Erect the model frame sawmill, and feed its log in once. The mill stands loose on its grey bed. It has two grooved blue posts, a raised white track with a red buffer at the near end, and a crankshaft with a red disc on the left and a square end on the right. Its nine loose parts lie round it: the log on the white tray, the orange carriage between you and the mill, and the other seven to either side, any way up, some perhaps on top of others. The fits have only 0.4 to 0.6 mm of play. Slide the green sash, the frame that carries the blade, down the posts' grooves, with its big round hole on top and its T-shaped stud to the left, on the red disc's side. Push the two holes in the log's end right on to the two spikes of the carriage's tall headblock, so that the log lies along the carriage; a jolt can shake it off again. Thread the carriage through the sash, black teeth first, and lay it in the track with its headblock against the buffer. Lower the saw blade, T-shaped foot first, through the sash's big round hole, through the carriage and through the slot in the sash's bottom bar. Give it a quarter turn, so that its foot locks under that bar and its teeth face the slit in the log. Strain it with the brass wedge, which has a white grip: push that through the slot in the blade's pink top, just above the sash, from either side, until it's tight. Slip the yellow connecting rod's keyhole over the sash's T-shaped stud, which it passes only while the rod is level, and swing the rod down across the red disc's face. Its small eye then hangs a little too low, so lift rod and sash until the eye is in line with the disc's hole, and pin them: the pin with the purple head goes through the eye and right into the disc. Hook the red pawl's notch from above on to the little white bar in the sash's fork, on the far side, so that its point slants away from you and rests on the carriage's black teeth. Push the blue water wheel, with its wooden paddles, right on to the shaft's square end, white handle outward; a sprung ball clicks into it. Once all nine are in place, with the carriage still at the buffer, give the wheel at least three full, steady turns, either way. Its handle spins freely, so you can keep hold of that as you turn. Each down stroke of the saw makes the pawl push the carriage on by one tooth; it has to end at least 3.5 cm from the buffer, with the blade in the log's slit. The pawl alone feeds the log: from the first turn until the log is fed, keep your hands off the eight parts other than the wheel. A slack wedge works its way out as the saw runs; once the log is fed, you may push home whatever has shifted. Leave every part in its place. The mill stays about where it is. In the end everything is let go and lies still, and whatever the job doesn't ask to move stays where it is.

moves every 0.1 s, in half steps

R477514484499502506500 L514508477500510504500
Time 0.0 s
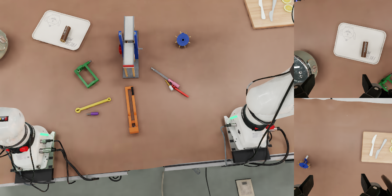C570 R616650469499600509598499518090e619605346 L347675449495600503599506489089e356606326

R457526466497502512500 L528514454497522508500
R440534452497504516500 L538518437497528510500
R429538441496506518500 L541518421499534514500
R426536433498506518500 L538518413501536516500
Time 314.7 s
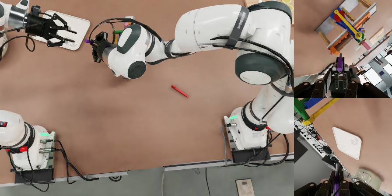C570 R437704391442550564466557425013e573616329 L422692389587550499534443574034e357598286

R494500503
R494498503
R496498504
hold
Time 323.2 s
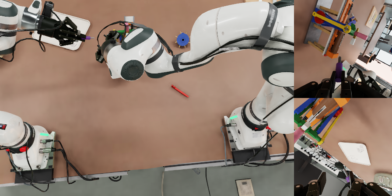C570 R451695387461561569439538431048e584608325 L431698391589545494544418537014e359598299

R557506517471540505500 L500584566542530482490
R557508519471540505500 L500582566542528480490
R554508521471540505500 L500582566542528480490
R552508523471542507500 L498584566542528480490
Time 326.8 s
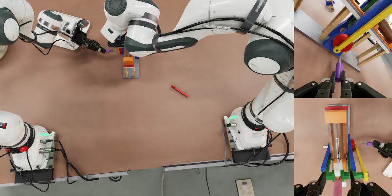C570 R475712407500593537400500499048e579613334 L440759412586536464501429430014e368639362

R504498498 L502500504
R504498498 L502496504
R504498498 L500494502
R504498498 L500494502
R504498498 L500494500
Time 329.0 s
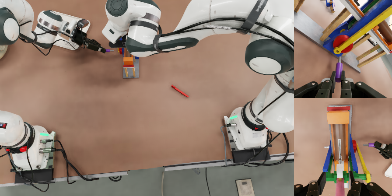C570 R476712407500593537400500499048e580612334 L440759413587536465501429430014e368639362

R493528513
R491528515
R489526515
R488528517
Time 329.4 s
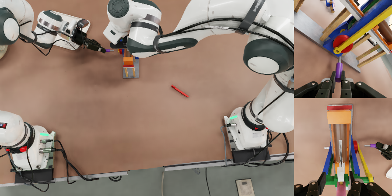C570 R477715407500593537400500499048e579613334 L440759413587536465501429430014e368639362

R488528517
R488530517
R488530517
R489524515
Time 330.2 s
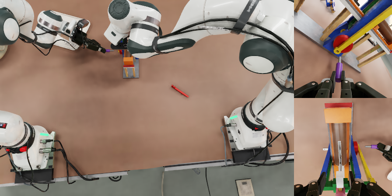C570 R476720409499593536400500499048e577614336 L440759413587536465501429429014e368639362

R489506509
R491502509
R491498507
R493496505
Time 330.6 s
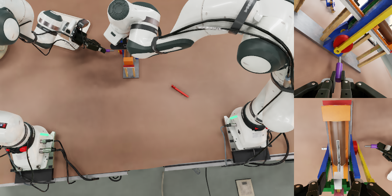C570 R476720410499593537400500498048e576615336 L440759413587536465501429429014e368639362

R496496502
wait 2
R502500496
R502500496
R504500498
R504500498
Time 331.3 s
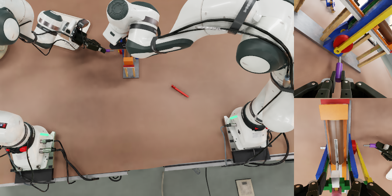C570 R475720410499593537400500498048e576615336 L440759413587536465501429429014e368639362

hold
R502500498500502498460
R502498498500500498460
R500498500500500500460
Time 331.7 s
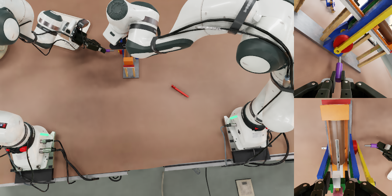C570 R475720410500593537400501499031e576615336 L440759413587536465501429429014e368639362

R500500500500500500469
R500500500500500500471
R500500500500500500471
R500500500500500500471
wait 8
R500498500
hold
R500496500
R500494500
R500492500
R500492500
R500490500
R500490500
R500488500
R500488500
R500488500
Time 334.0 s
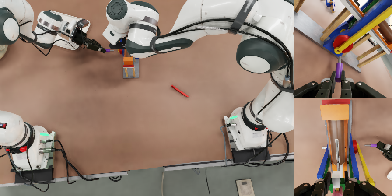C570 R475720410500593537400501499030e576615336 L440759413587536465501429429014e368639362

R500488500
R500488500
R502490500
R502492500
R502492500
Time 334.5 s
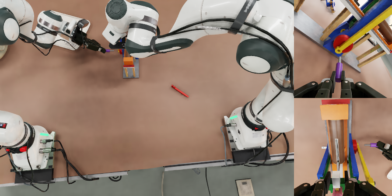C570 R475719410500593537400501499030e576615336 L440759413587536465501429430014e368639362

R502494500
R502494500
R502496500
hold
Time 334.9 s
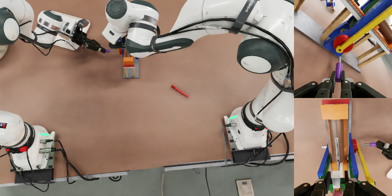C570 R475718410500593537400501499030e576615336 L440759413587536465501429430014e368639362

hold
hold
hold
R502502500
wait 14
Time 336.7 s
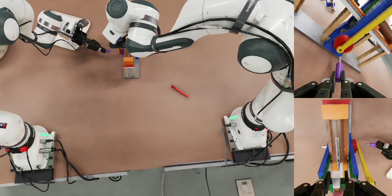C570 R475718410500593537400500499030e577615336 L440759413587536465501429429014e368640362

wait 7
L508500503
L516502503500498498490
L522502504
L524504506
L518506506
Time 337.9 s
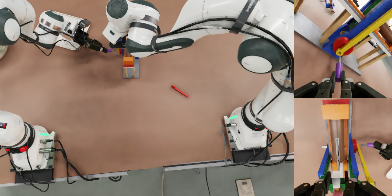C570 R475718410500593537400500498030e577615336 L443759413587535466501429429014e368640363

L512504505
L506502505
L504502504
L504502504
L504502504
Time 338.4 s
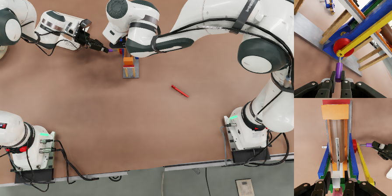C570 R475718410500593537400501498030e577615336 L444759413587535466501429429014e369641363

L504502502
hold
L502500500
L502498500
L502498500
L502498500
L504498500
hold
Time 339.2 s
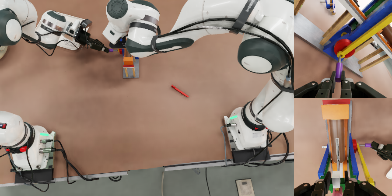C570 R475718410500593537400500498030e577615336 L444760413587535466501429429014e369641363

hold
L502500500
L504500500
L506500501
L508500501
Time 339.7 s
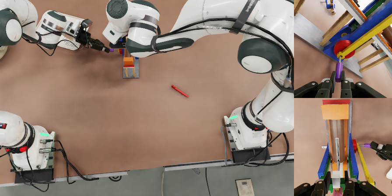C570 R475718410500593537400500498030e577615336 L445759414587535466501429429014e369641363

L508500501
L508500501
L508500501
L510500501
L512500499
L512500499
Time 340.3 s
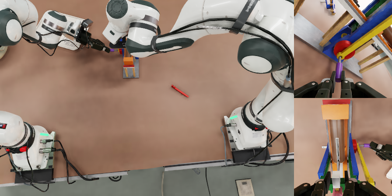C570 R475718410500593537400501498030e577615336 L446759414587535466501429429014e370641363

L512500501
L506502501
hold
hold
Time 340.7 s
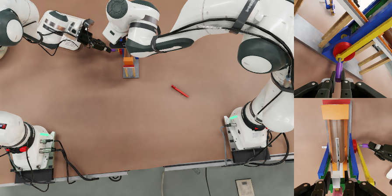C570 R475719410500593537400501498030e577615336 L447759413587535466501429429014e370641363

hold
hold
hold
L496500498
L496500498
L496500496
L494500495
L495500493
L497500494
L497500494
L499500494
L499500494
L499500494
L498500496
L498500496
L498500496
L498500496
L498500496
L498500496
L500500496
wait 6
L500498498
hold
hold
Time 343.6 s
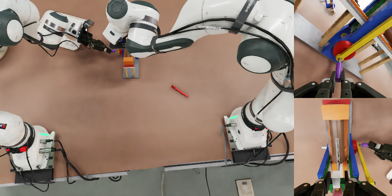C570 R475719410500593537400501498030e576615336 L447760413587535466501429430014e370641363

hold
R500496500 L498496500
R500496500 L498496500
R500496500 L498496500
R500496500
R500496500
R500496500
R500496500
R500496500
R500496500
R500496500
R500496500
R500496500
R500496500 L500496500
R500496500
R500496500
R500496500
R500496500
R500496500
R500496500
R500496500
R500496500
R500496500
R500496500
R500496500
hold
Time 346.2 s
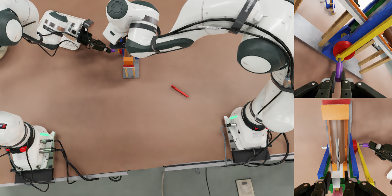C570 R475719410500593537400501498030e576615336 L447760413587535466501429429014e370640363

L502498500
hold
L504498500
hold
L504500500
L504500500
L506500501
L506500501
L506500501
L506502503
L506502503
L508502503
L508502503
L510502503
L512502503
L512502503
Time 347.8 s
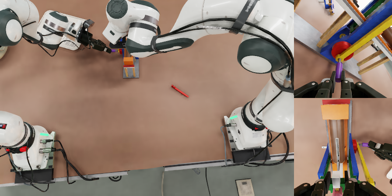C570 R475719410500593537400501499030e577615336 L448759412587535466501429429014e370640363

L514502503
L514504503
L512504503
L512504503
L510504503
L510504503
L510504503
L510504503
L510504503
L510504503
L510504503
L510504503
L510504503
L510504503
L510504503
L510504503
L510504503
L510504503
L510504503
L510504503
L508504503
L506504503
L506504503
L504506502
L502506502
L502506502
L500506502
L498506502
L498506502
L496506502
L494506501
L494506501500498500490
L492506501
L492506501
L494506501
L496506502
L496506502
L496506502
L496506502
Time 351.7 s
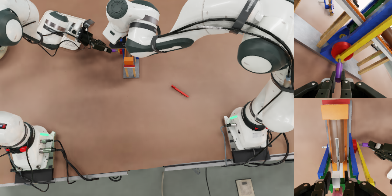C570 R476719410500593537400501499030e577615336 L448759413587535466501429429014e370640362

L496506502
L496506502
L496504502
L496504502
hold
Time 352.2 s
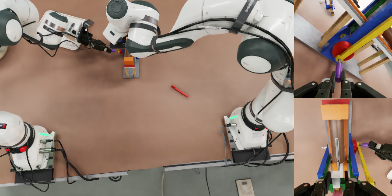C570 R476719410500593537400501498030e577615336 L448759413588535467501429430014e370640363

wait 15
L502500500
hold
hold
L504500500
hold
L504502500
L504502500
L504502500
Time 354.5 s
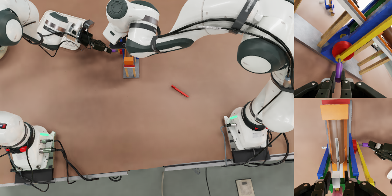C570 R476719410500593537400501499030e577615336 L448759413588534467501429429014e370641363

L504502502
L504502502
L506502503
L508502503
L508502501
L510502501
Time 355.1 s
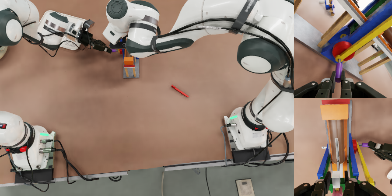C570 R476719410500593537400501499030e577615336 L448760413588535467501429429014e370641363

L512502499
L514502499
L514502499
L514502499
L514502499
L514502499
L514502499
L514502499
L514502499
L514502499
L514502499
L514502499
L512502499
L510502499
L508502499
L506502499500498500490
L504502498
L502502498
L500502498
L498502498
L496502500
L494500499
L492500499
L492500499
L490500497
L490500495
L491500491
L491500489
L491500485
L491500483
L492500481
L492500479
L490500477
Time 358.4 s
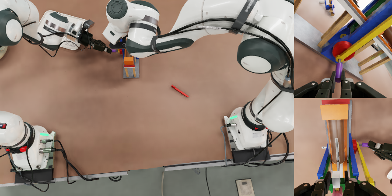C570 R476719410500593537400501499030e577615336 L448760413588534467501430429014e370641363

L490500475
L490500475
L490498477
L490498477
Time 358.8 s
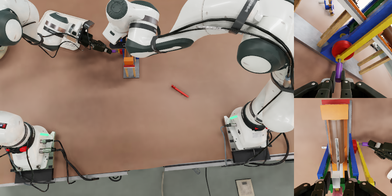C570 R476719410500593537400501499030e577615336 L448760412588534467500430429014e370641363

L490498479
L492498479
L492498479
L491498483
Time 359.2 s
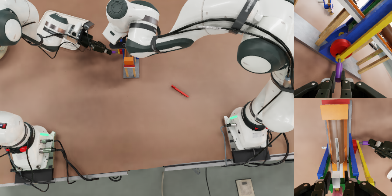C570 R476719410500593537400501499030e577615336 L448760410588534467500429429014e369640362

L491498489
L492498497
L496500502
L498500504
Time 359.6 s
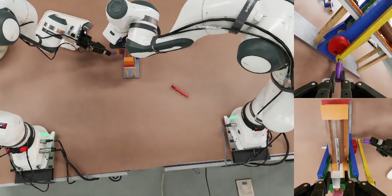C570 R476719410500593537400501499030e577615336 L447760409588535468502429429014e369638361

L500500504
L502500504
L502500504
L502500504
L502500504
L502500504
L502500504
L502500504
L502500504
L502500504
L502500504
L502500504
L502500504
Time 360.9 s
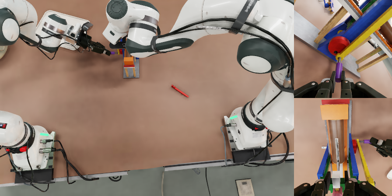C570 R475719410500593537400501499030e577615336 L447759409588535468502430429014e369638361

hold
hold
hold
hold
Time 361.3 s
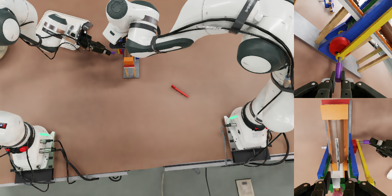C570 R475719410500593537400501499030e577615336 L447760410588535468502430429014e369639362

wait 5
R500496500 L500500502
R500496500
R500496500
R500496500
R500496500
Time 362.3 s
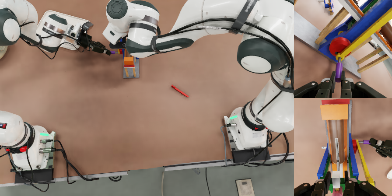C570 R475719410500593537400501499030e577615336 L447760410588535468502430429014e369639362

R500496500
R500496500
R500496500
R500496500
R500496500
R500496500
R500496500
R500494500 L500500500
R500494500
R500494500
R500494500
R500494500
R500494500
R500494500
R500494500
R500494500
R500494500
R500494500
R500494500 L500500502
R500494500
R500494500 L500500504
R500494500 L500502504
R500494500 L500502504
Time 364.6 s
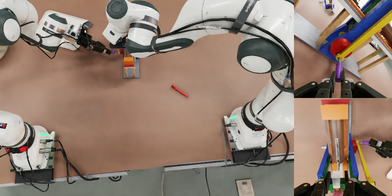C570 R475719410500593537400501499030e577615336 L447760411588535468502430429014e369639362

R500494500 L500502504
R500494500 L500500504
R500494500 L500500504
R500494500 L500500504
